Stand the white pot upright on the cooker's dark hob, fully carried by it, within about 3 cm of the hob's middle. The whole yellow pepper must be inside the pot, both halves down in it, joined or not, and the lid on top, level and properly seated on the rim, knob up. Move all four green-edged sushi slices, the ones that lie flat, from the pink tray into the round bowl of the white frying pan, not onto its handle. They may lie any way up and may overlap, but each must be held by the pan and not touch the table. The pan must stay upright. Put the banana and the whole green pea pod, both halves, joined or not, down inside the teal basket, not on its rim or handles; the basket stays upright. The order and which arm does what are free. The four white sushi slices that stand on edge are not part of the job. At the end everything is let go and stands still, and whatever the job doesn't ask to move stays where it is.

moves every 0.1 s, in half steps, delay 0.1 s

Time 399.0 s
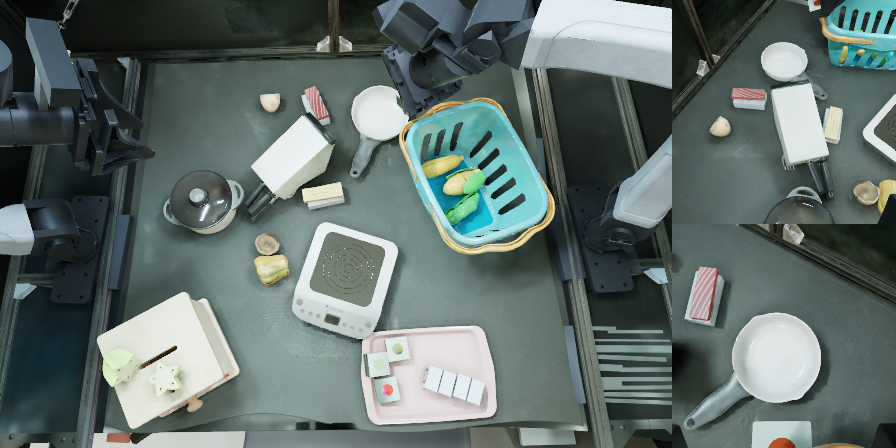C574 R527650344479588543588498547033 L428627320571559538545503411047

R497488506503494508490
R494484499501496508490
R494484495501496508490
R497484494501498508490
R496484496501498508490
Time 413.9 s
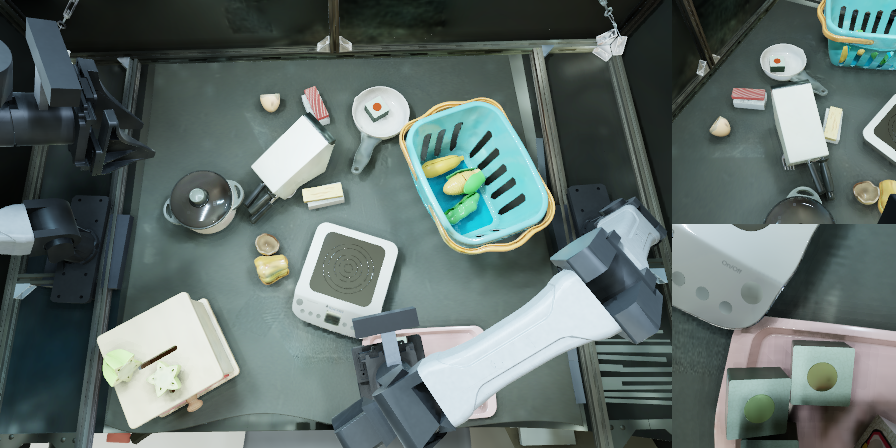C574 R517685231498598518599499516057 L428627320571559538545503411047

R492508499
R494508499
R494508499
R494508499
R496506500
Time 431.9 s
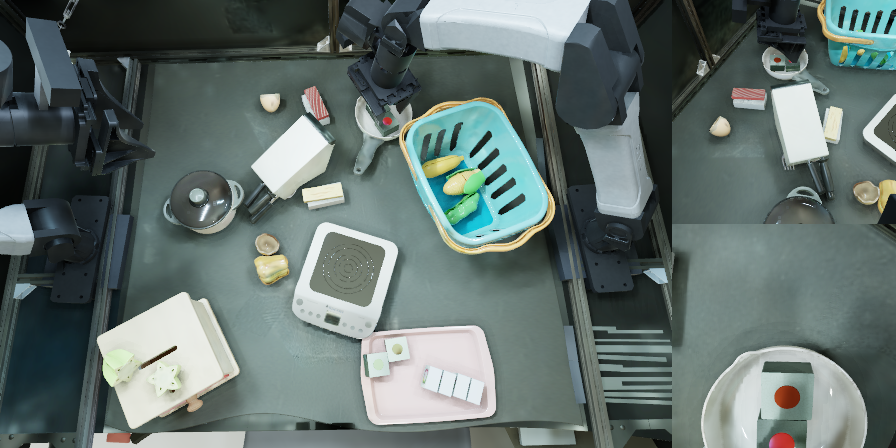C574 R521678356492599514586500551046 L428627320571559538545503411047

R523384476496472496500
R513380469498470500500
R504378464500470504500
R487396446501468506500
R475412429503466508500
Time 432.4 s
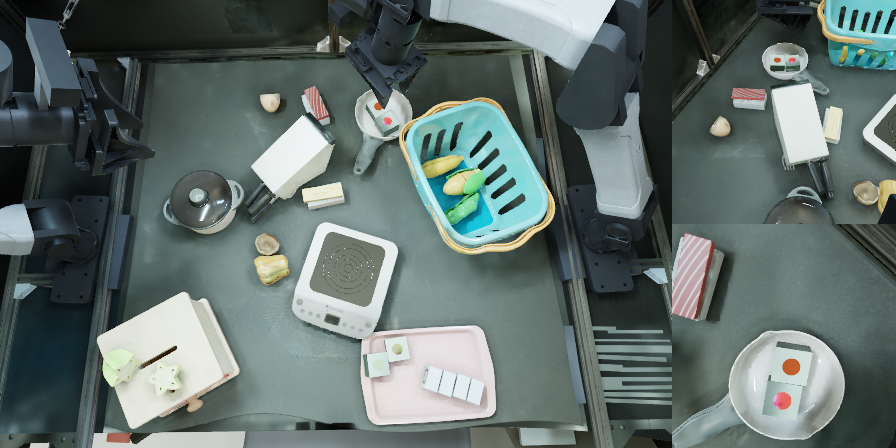C574 R520662355490599513578499563046 L428627320571559538545503411047

R466436418503468508500
R461450414503470510500
R460460416505472513500
R462466420505472513500
R468472420505472515500
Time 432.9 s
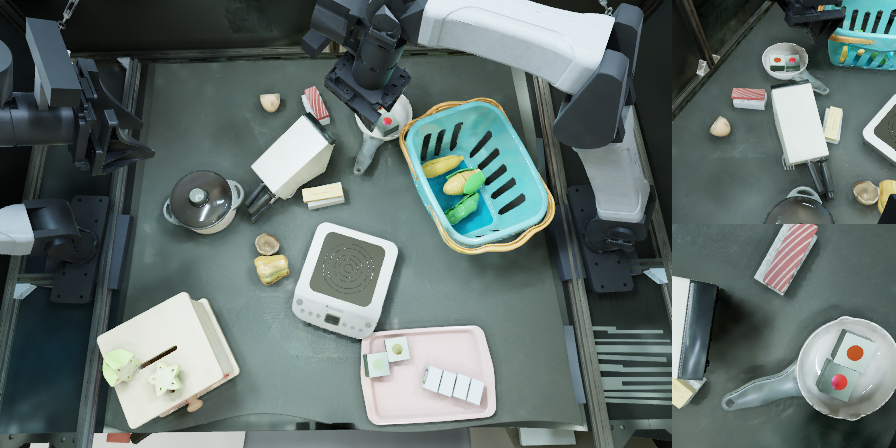C574 R512657340487598511563500577046 L428627320571559538545503411047

R470478419505472515500
R478482417505474515500
R479480415504474517500
R485478416504474517500
R487478416504476519500
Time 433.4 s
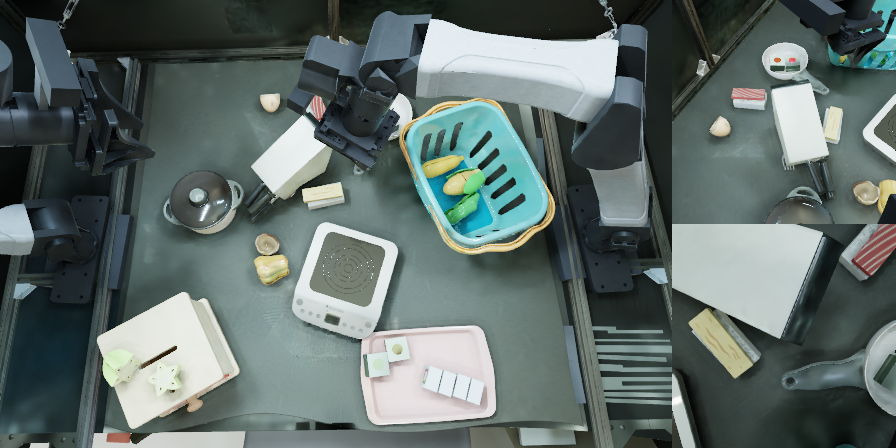C574 R509660322484598509549500587046 L428627320571559538545503411047

R492478417502476516500
R497480415502478516500
R501482416502478516500
R507484416502480516500
R510484419502482516500
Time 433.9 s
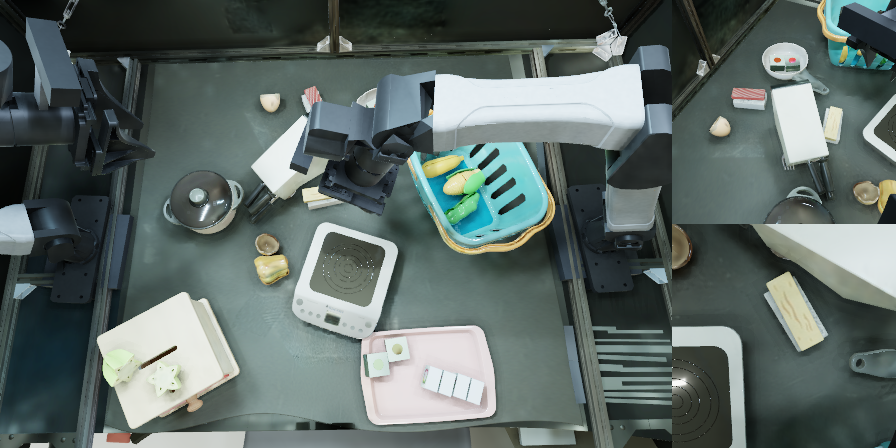C574 R511662305481598506534501594046 L428627320571559538545503411047

R510484419500482516500
R512484419500484516505
R514484419500486516505
R518486419501488514500
R520486422501488514500
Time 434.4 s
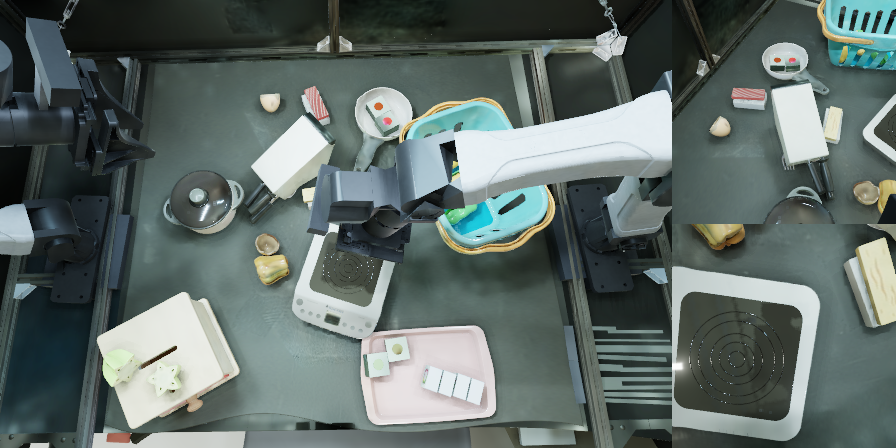C574 R516665288479598503519501598051 L428627320571559538545503411047

R522486424501488514500
R526488424501490514500
R530488427501488512500
R530488425499488512500
R530488427499488512500
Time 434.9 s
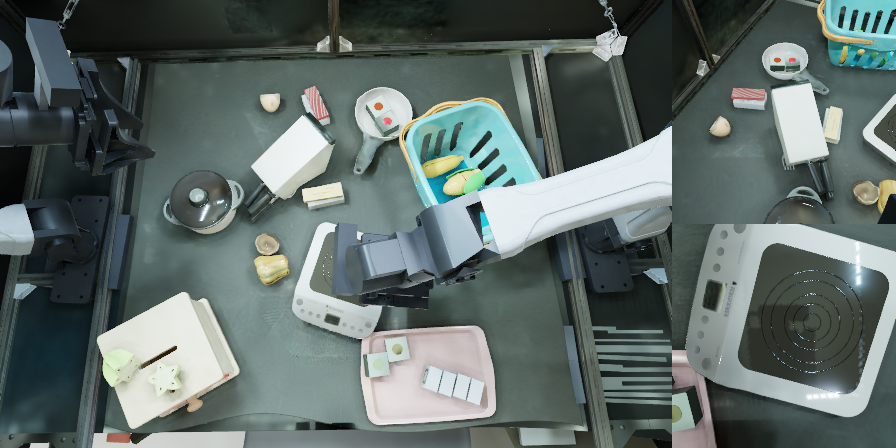C574 R523667272478597501507500600051 L428627320571559538545503411047

R532490427499486512500
R519484452499492512500
R517484455497494512500
R512484459497494514500
R514484457499494512500
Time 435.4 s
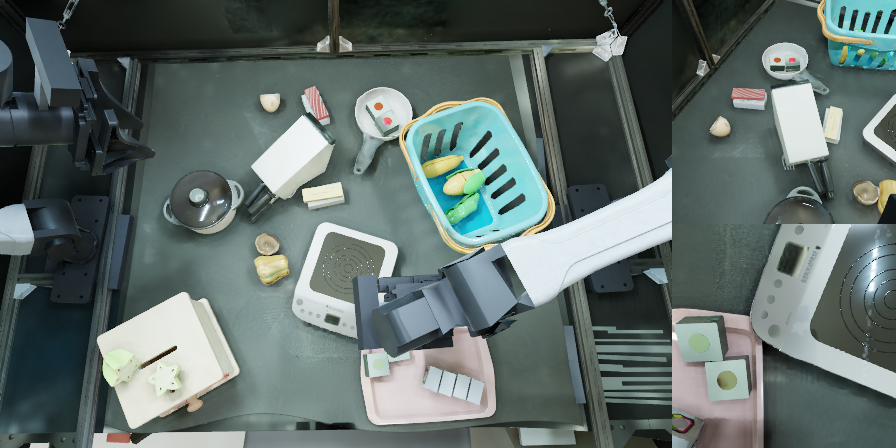C574 R529669259477597499496500600051 L428627320571559538545503411047

R511482467499496512500
R507482469497496512500
R506484477497498510500
R506482479497500510500
R508482477497498510500
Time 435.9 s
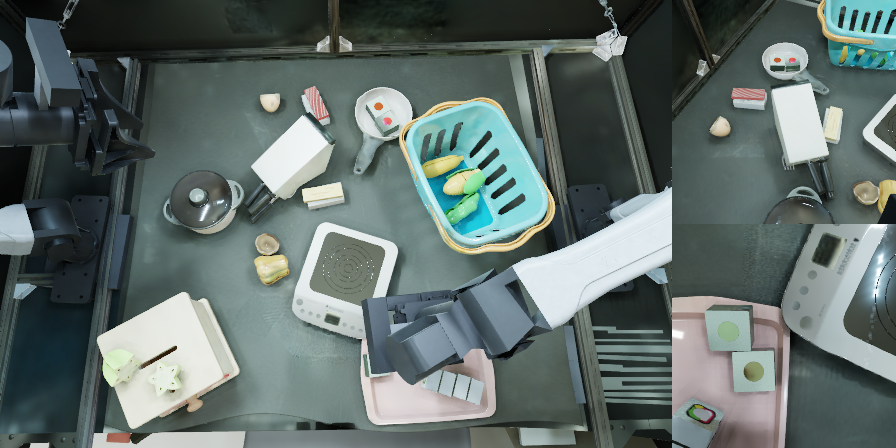C574 R532670253476597498491499600051 L428627320571559538545503411047

R508482479497498510500
R508482481497498510500
R506482483497500510500
R504480482497500510500
R501480486497500508500
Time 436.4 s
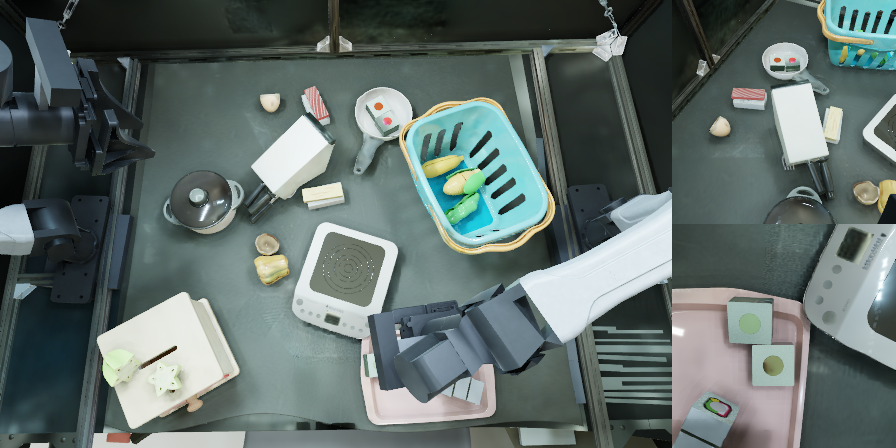C574 R533671250475597498488499599051 L428627320571559538545503411047

R501480492497502508500
R498480496497502508500
R498480496497502508500
R498478496497502508500
R498480496497502508500
R498480496497502508500
R498486498497502506500
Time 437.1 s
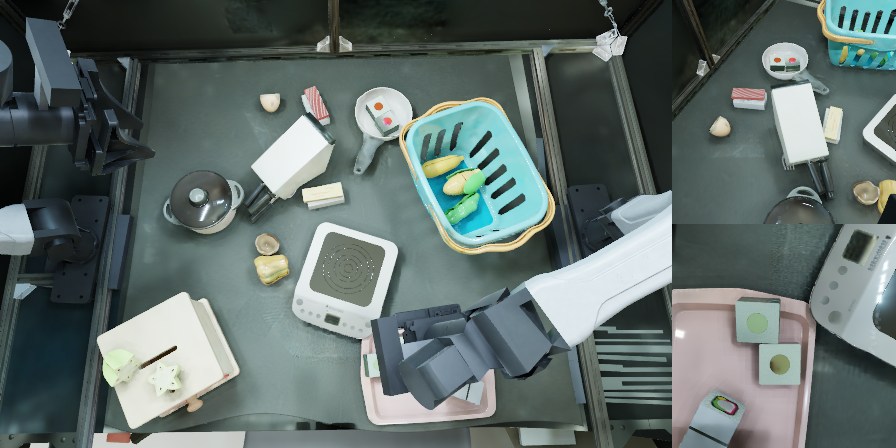C574 R534670249473596497488499599051 L428627320571559538545503411047

R500494500
hold
R502506502
hold
hold
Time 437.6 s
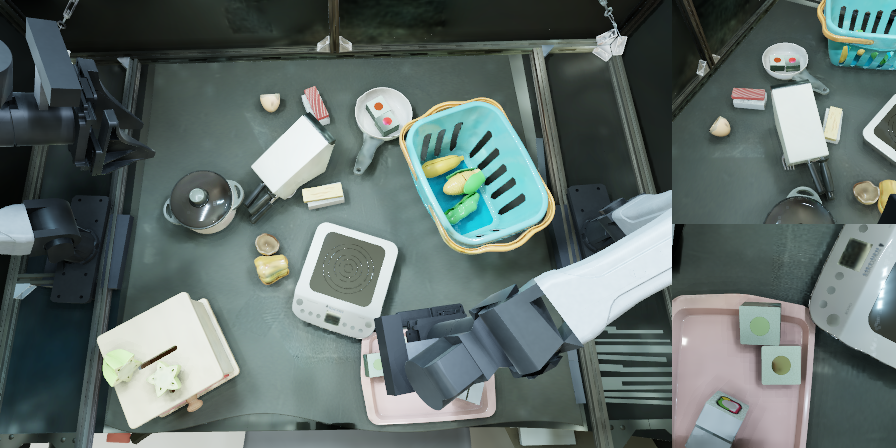C574 R534668248471596496488500599051 L428627320571559538545503411047

hold
R476516498
R452530497
R434548493
R429554491
R442542494
R456536494
R465532492
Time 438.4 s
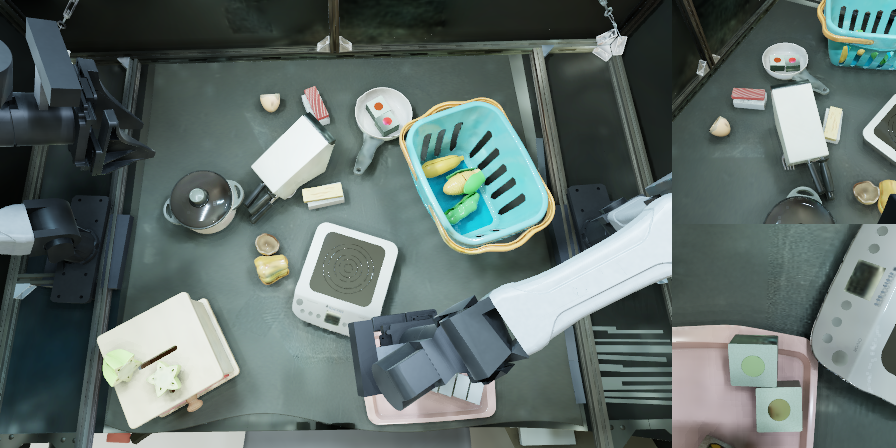C574 R525676247472596498490499599051 L428627320571559538545503411047

R469534493498496500500
R472532495
R478528496
R482524498
R484522498
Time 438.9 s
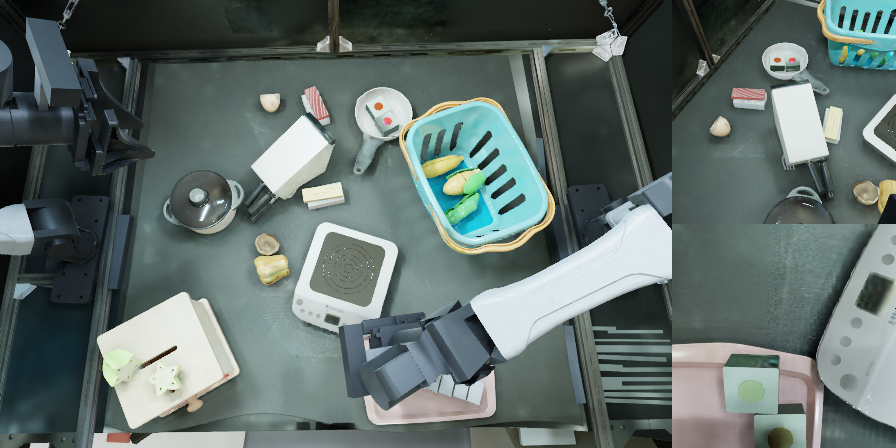C574 R522681247472596498489499599051 L428627320571559538545503411047

R488528499
R492534501
R496538504
R499534506501496494500
R501530506501496494500
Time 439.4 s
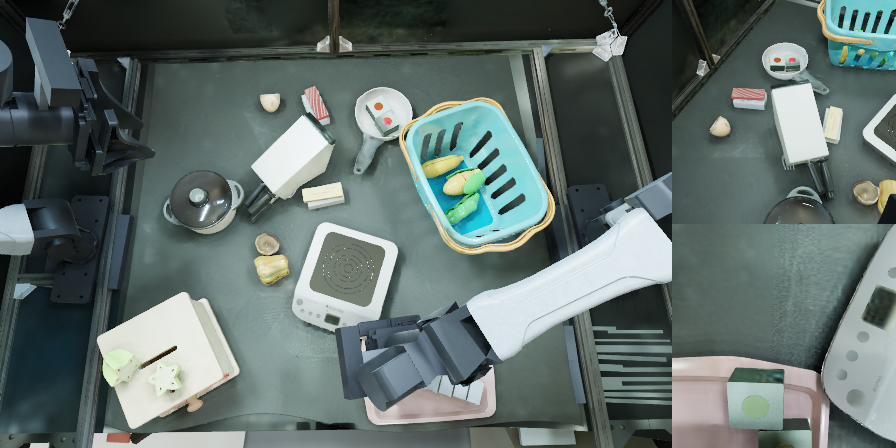C574 R521683246469595497489500599051 L428627320571559538545503411047

R501524506501496494500
R501522506501496494500
R503522506501496494500
R503522506501498494500
R503520506501498494500
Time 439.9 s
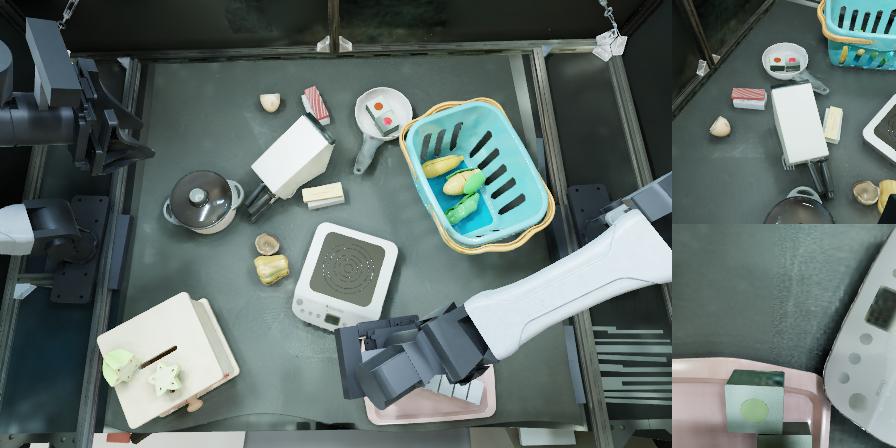C574 R520684246470595496489500599051 L428627320571559538545503411047

R504514504
R502506500
hold
hold
hold
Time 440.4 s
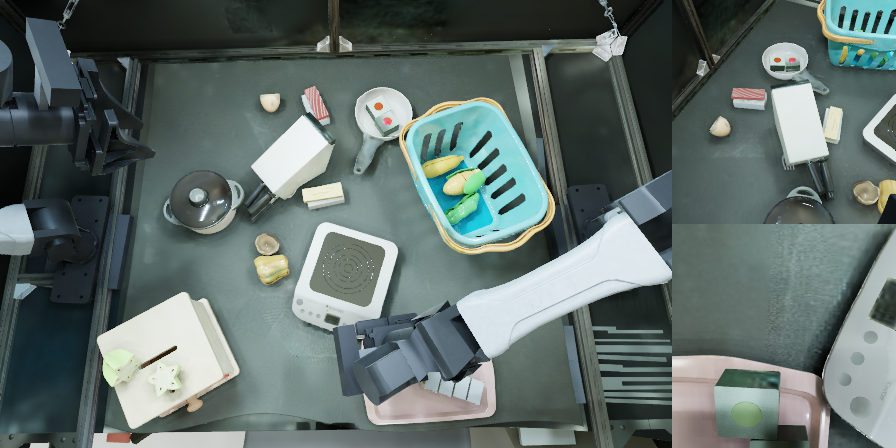C574 R521686247472596496488500599051 L428627320571559538545503411047

R500498500500500500493
R500498500500500500493
R500498500500500500487
R500498500500500500487
R500498500500500500487
R500498500502500500487
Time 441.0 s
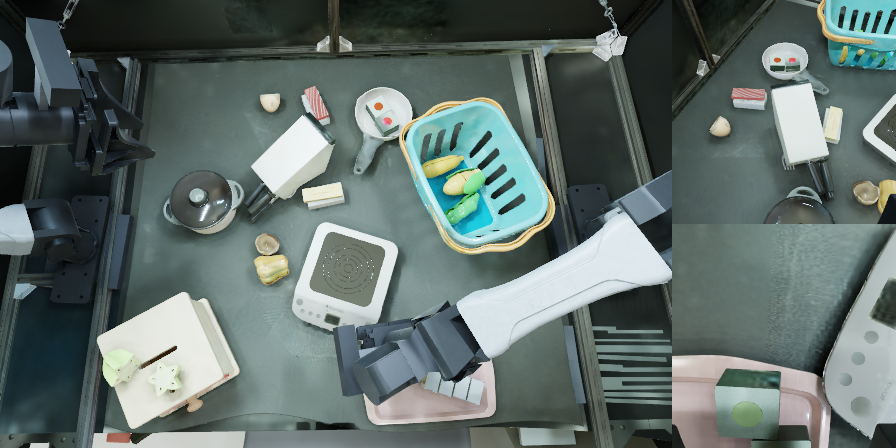C574 R521686247472596496488500599035 L428627320571559538545503411047

R500498500500500500493
R500498500500500500487
R500500500500500500493
R502488500500500500493
R504476500500500500493
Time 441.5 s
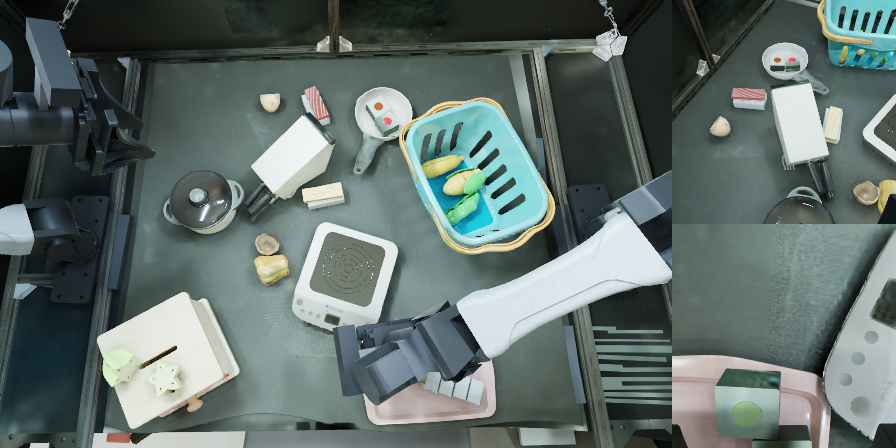C574 R521686247472596496488500599033 L428627320571559538545503411047

R506452501
R504428500
R503408508500498502490
R502392518
R504394539500494504490
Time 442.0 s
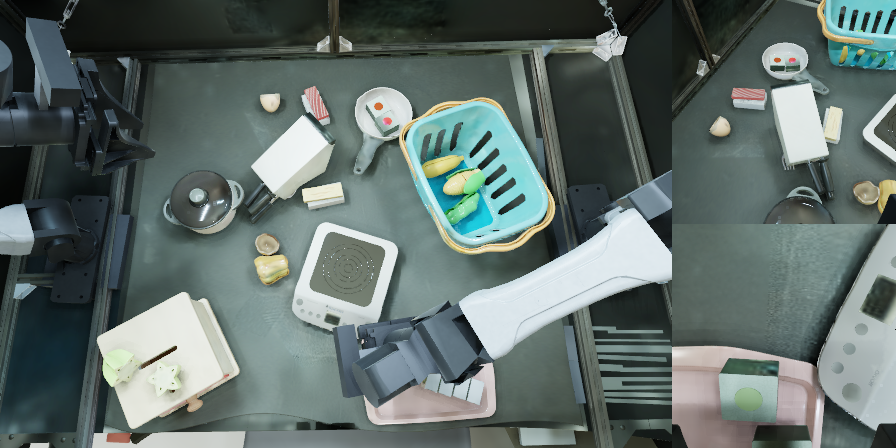C574 R522681247475597498487499599033 L428627320571559538545503411047

R504402559500494502490
R505416573500494500490
R506424579500492500490
R508428577500492500490
R507428573498492502490
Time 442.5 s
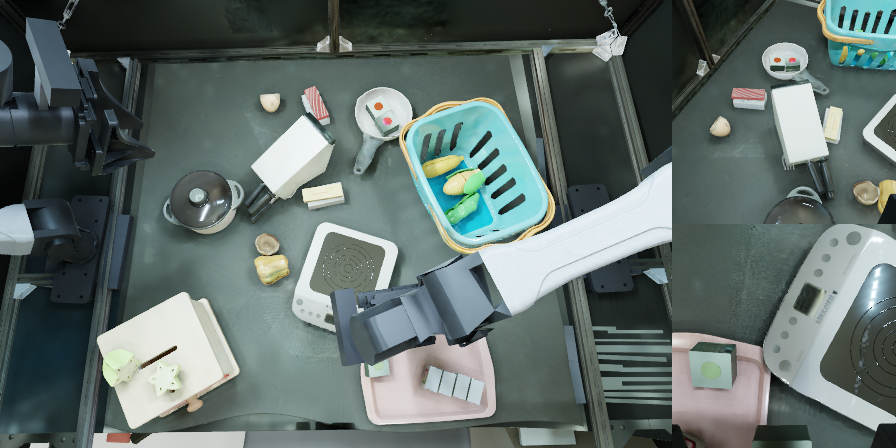C574 R521668259475597498486499599033 L428627320571559538545503411047

R507430573498490504490
R507430573497490506490
R506432575497490506490
R506434575497492506490
R506438575497492506490
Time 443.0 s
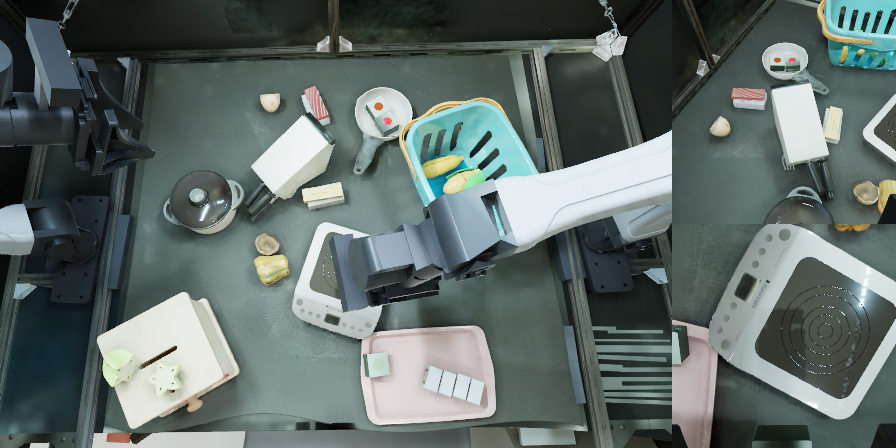C574 R522660275476597497484499599033 L428627320571559538545503411047

R506440575497490506490
R506442577499490506490
R506442577499490506490
R508444577499490506490
R508446577499490506490
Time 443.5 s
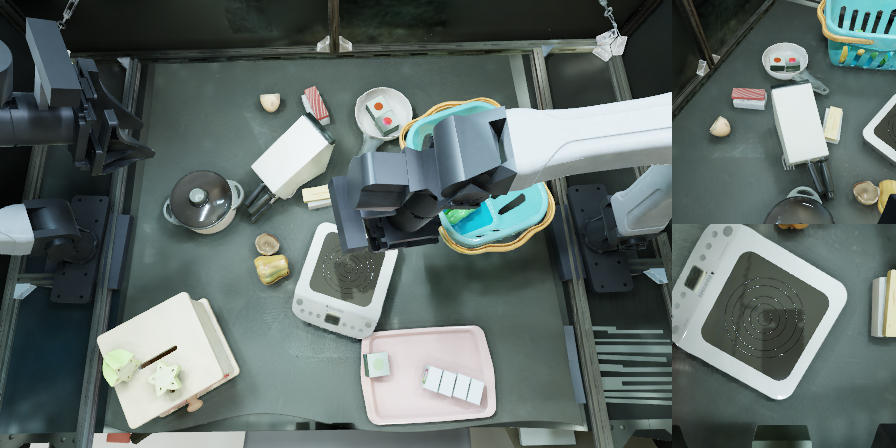C574 R522654292476597496483500598033 L428627320571559538545503411047

R510448577499490506490
R508452577499490506490
R508456577499490506490
R508464577500490504490
R508472577500490502490
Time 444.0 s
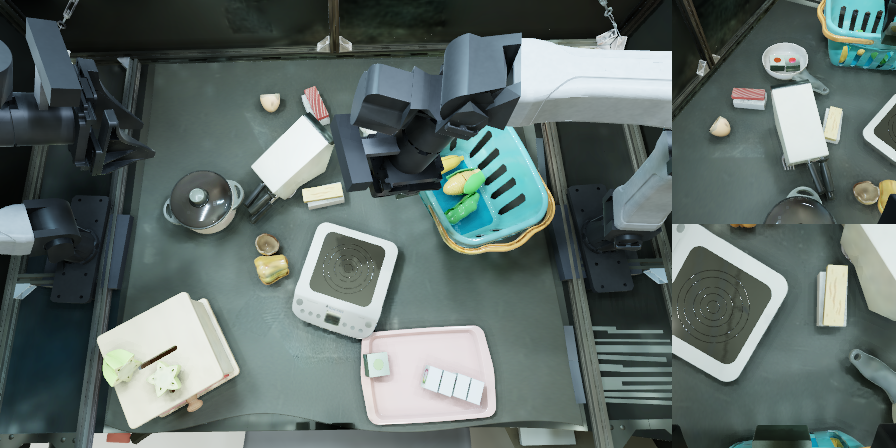C574 R522647309474597495481500598033 L428627320571559538545503411047

R508482579498490500490
R506490579498490498490
R508496579498490498490
R506496577498490498490
R506496577498490500490
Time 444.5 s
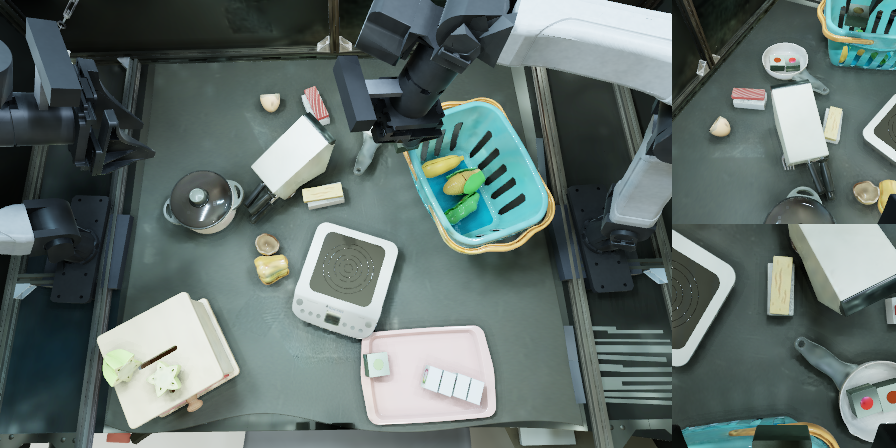C574 R523645327473596495480500598033 L428627320571559538545503411047

R504498577498490500490
R506502577498490500490
R504506577500490500490
R504508577500492500490
R500514574500492500490
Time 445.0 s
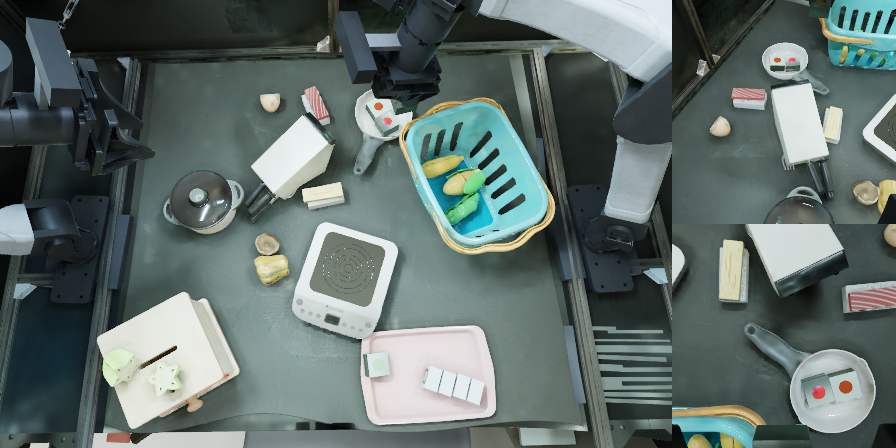C574 R523646345473596494478500597033 L428627320571559538545503411047

R496520574500494502490
R497534568500494502490
R498544562
R497558548
R490568541502496504490
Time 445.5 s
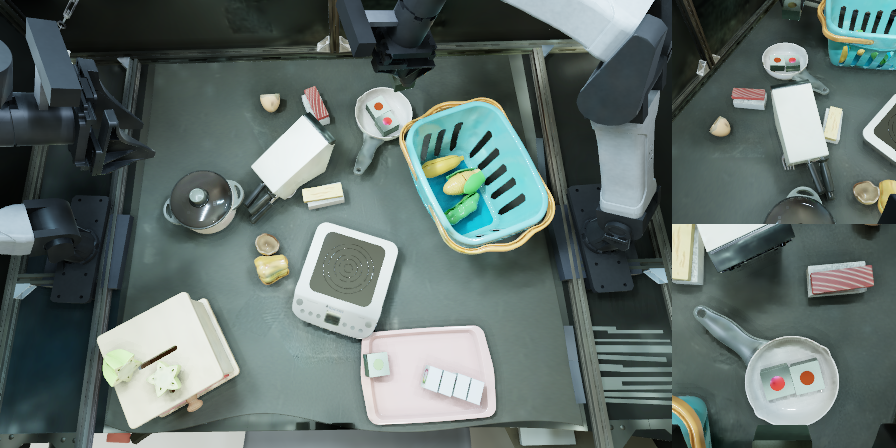C574 R524653359474596493476501597033 L428627320571559538545503411047

R489576527504496504490
R490582515502496504490
R489560513502496504490
R486548515503498506490
R482540516505498509490
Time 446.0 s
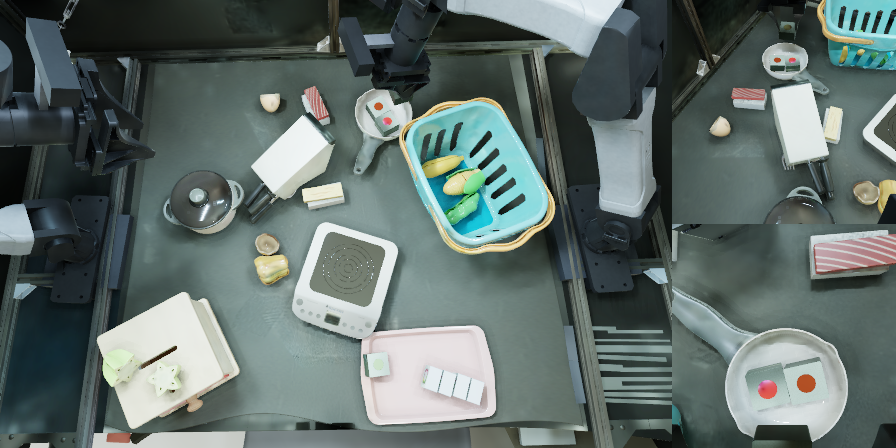C574 R525667362477597491474503597033 L428627320571559538545503411047

R489544511503500506490
R491542509501500506490
R489534509503500506490
R489530511503500506490
R491526509
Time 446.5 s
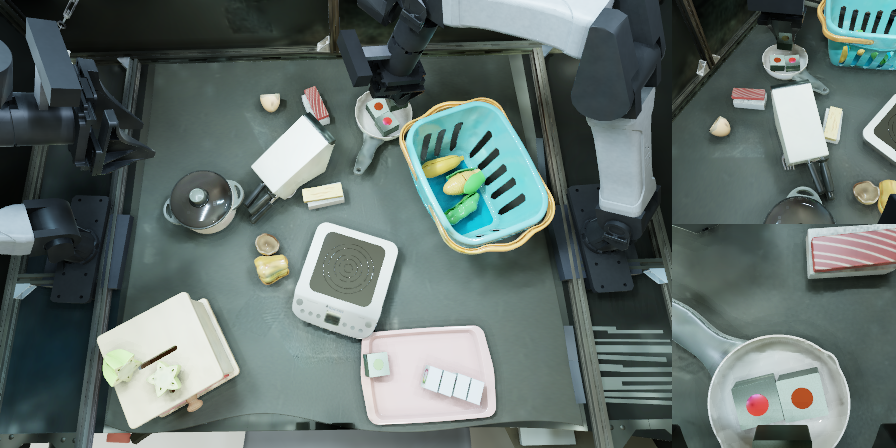C574 R524674362475597492474501597033 L428627320571559538545503411047

R493518507
R495520506
R496524504
R498526504
R498522504
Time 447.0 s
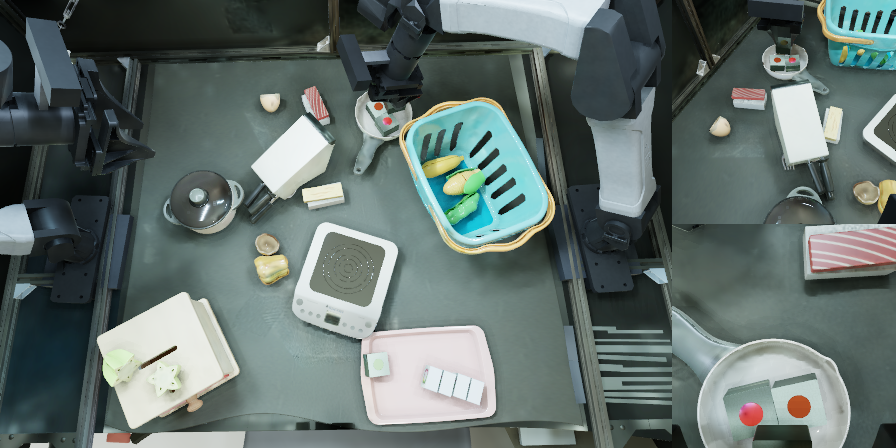C574 R524677363474596493474500597033 L428627320571559538545503411047

R498518504
R498514504
R498510504
R500510502
R500510502
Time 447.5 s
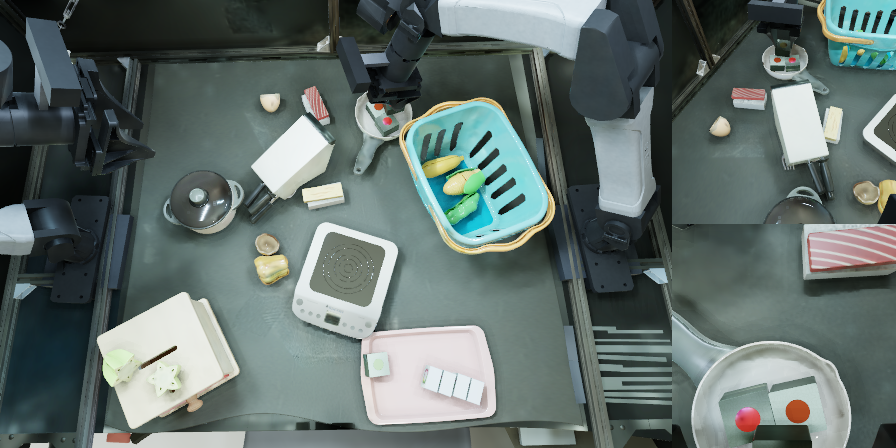C574 R524678363474596493474499597033 L428627320571559538545503411047

R500510502
R500508502
R500506500
hold
hold
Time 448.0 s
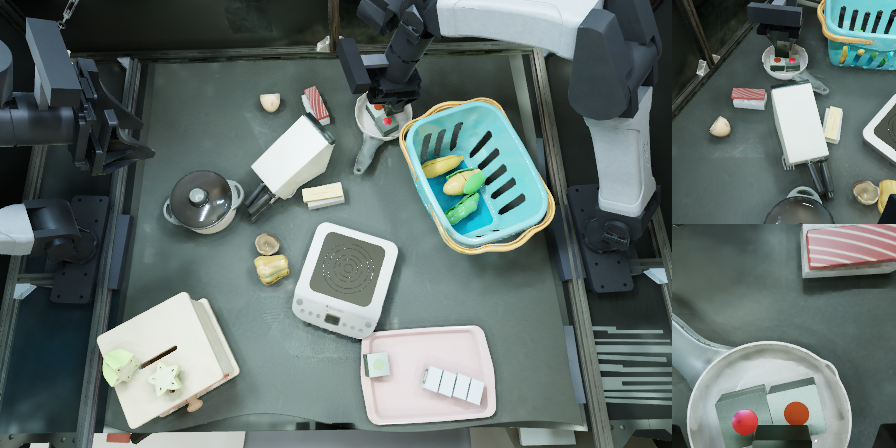C574 R524680363474596493474500597033 L428627320571559538545503411047

hold
hold
R500498500500500500514
R500498500500500500514
R500498500500500500512
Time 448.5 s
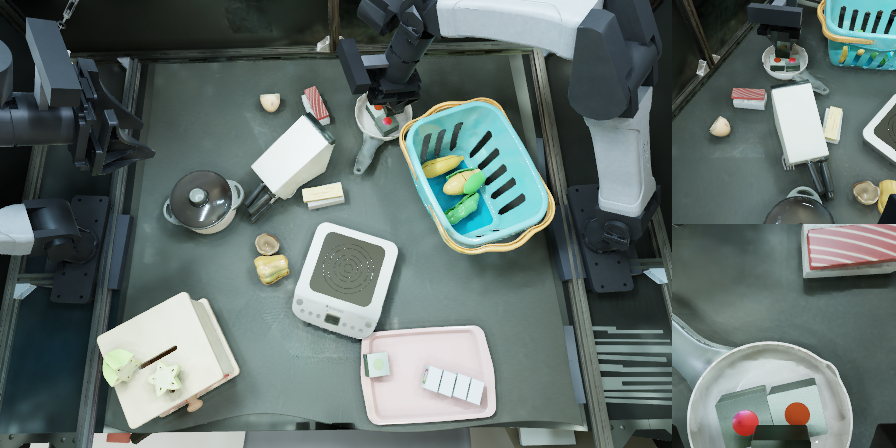C574 R524680363473596493474500597042 L428627320571559538545503411047

hold
hold
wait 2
R500486500
R500474500
R500450500
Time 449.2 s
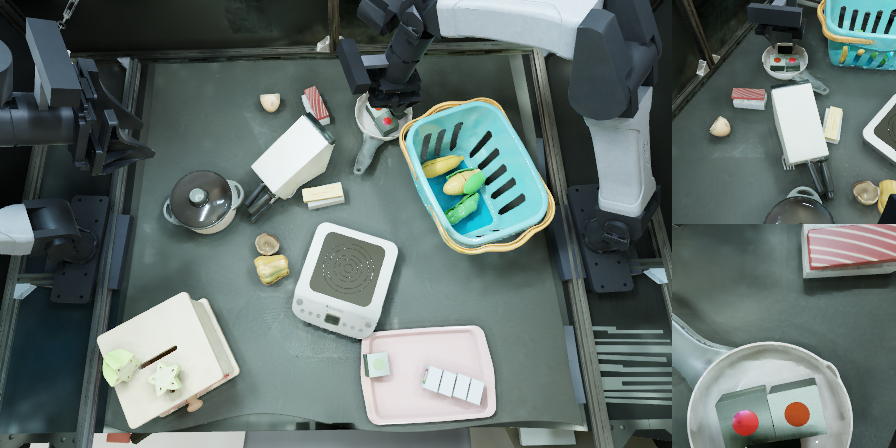C574 R524680363474596493474500597046 L428627320571559538545503411047

R500426500
R501410492498502498500
R506402481496504496500
R508402463495506493500
R507410450493510491500
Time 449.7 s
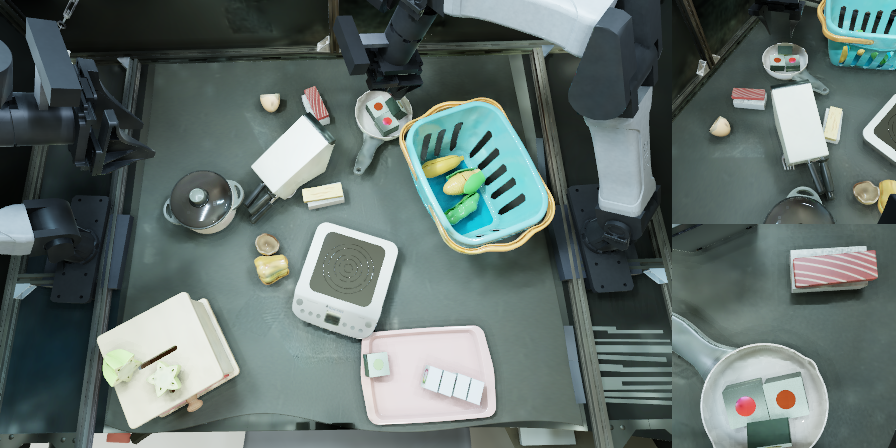C574 R522667365472596494474499597046 L428627320571559538545503411047

R497420435495512493500
R482426426496512496500
R472440419498510496500
R468446420502512498500
R468458422502512500500
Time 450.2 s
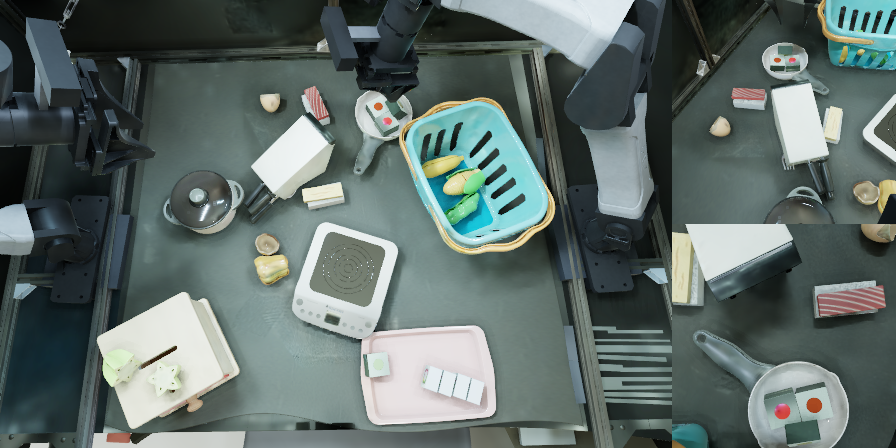C574 R517656354473596492477501597046 L428627320571559538545503411047

R470468422502514500500
R472468421504514502500
R474466421504514502500
R476466419506512505500
R478466417505512507500
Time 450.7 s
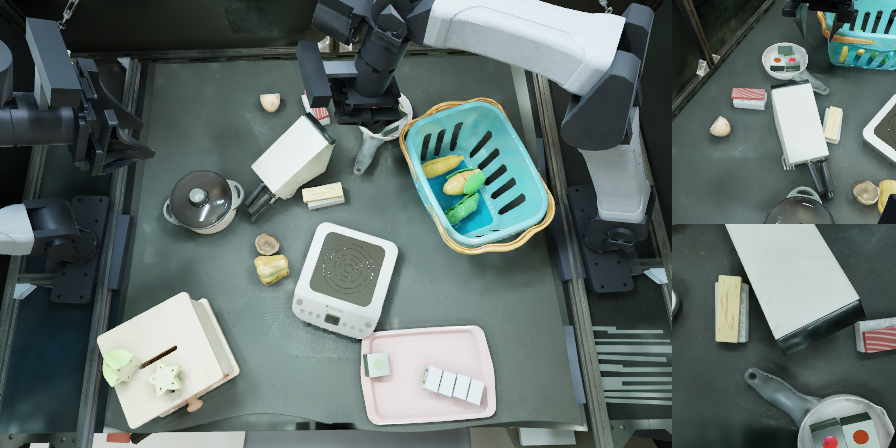C574 R510655337475597492480503598046 L428627320571559538545503411047

R482466418505514509505
R484466418505514511505
R486470418505514511500
R490472419505514511500
R492476419505514511500
